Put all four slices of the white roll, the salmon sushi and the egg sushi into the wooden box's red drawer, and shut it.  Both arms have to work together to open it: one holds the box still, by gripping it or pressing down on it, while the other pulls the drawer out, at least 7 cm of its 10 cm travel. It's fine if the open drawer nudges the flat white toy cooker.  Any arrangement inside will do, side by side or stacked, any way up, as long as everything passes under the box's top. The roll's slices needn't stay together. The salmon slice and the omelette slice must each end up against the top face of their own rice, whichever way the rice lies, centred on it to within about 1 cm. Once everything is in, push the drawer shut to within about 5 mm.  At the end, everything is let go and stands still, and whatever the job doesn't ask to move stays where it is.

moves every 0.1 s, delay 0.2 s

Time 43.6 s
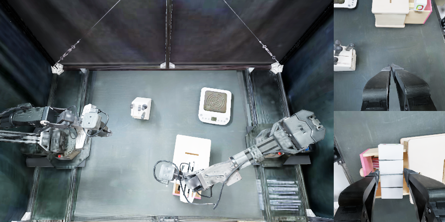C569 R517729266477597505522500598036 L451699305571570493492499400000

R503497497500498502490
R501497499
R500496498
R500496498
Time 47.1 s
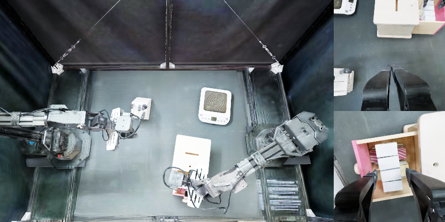C569 R523738262475596513532496595042 L476712306569572494494498400000

R502489471517531516500 L572522495
R501490474517531519500 L572520494
R499493477517530521500 L569519494
R498496479518529522500 L566517494500501497500
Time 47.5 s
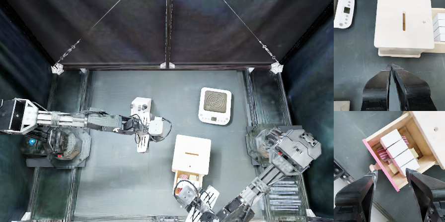C569 R524735252471586542568488572042 L501723306569572494494498400000

R496502481510532525500 L548514495500501497500
R494506483502534528500 L531514494501502497500
R490513488495535529500 L516509494501502497500
R487518492492536529500 L508505494500501497500
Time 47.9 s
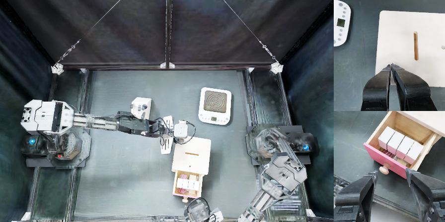C569 R524736245471570566593503537042 L520734306568573495494498400000

R488519495492530525500 L501505494
R488517499493525520500 L497504494
R491508502496515511500 L495504494
R495501502499507504500 L495504494
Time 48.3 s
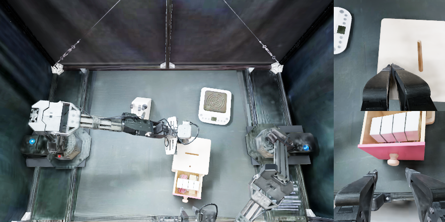C569 R521744242476567570593536497042 L524735307572570495494499400000

R498496501 L495504494
R499495501 L494504495
R499495501 L495504494
R499494501 L494504494
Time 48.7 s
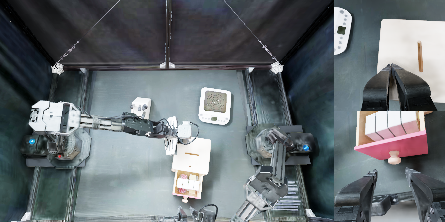C569 R519746242479567571590542488042 L525735307572569495494499400000

R499495501 L495503494
R499497500 L495503494
R500497500 L494504494
R499497500 L495505495
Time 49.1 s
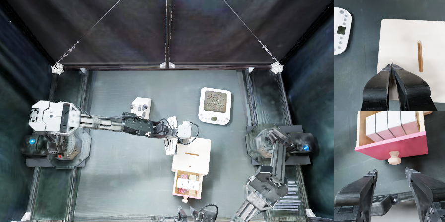C569 R519746242479567571590542487042 L525735307572569495494499400000

R499498500 L495504494
L495504494
L495504495
L494504494
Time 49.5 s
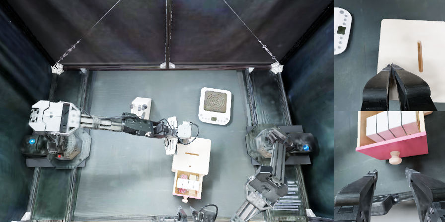C569 R519745242479567571590542487042 L525735307572569495494499400000

R501511508 L495504494
R502523516499501501500 L494504494
R504523522 L495504494
R505514525 L494504494
R507506530 L494504494
R508502534 L495503494
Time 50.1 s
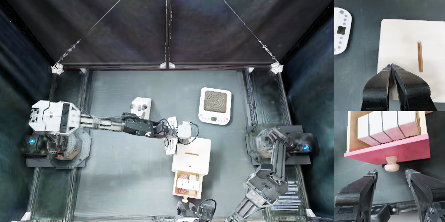C569 R519752247479567571589543486042 L525735307572569495494499400000

R509500542 L495503495
R510500548 L494504494
R509501548 L495504494
R509501545 L495503494
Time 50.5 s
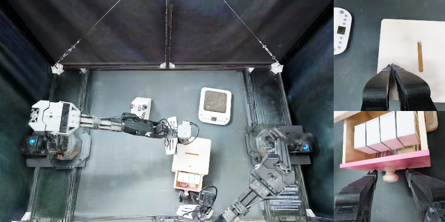C569 R521752259479568570589543486042 L525735307572569495494499400000

R508501536 L495505494
R507502529 L495503494
R505502518 L495504494
R505503509 L494504494
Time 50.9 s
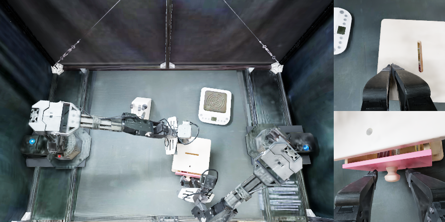C569 R523752272479568570589543485042 L525735307572569495494499400000

R503502504 L494505494
R503502502 L495505494
R504503503 L494504495
R503503503 L495503494
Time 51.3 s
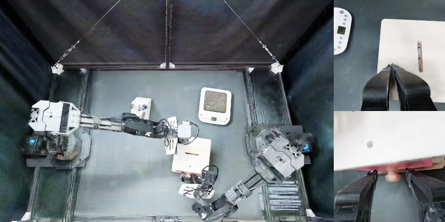C569 R523752275479568570589543485042 L525735307572569495494499400000

R503502502 L494504494
R502502501 L495504494
L495504494
L495503495
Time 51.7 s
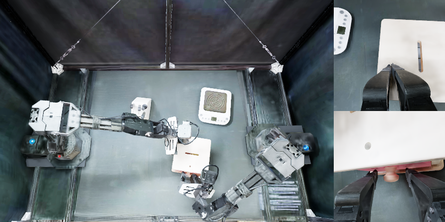C569 R524752276479568571589543485042 L525735307572569495494499400000

L495504494
L494504495
L494504494
R497493481500500500509 L489488494501502502540
R493486463500500500509 L484470495501502501540
R492478455500499499505 L473465497500502501530
R494474454 L468458499500501498511
